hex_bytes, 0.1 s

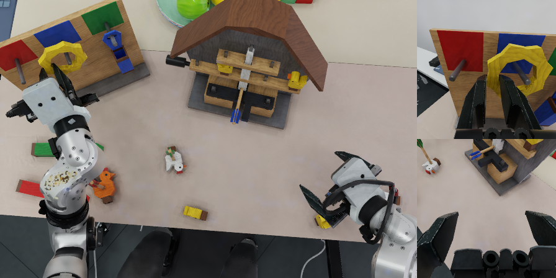R 196 677 106, -50 60 63, 74 -8 66, 82. L -261 610 264, -43 13 89, 90 -5 44, 15. Camera 820, 0 97 24, 100 0 0

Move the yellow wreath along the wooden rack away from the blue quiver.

8008008008008008000008017F77DC800800800FFF
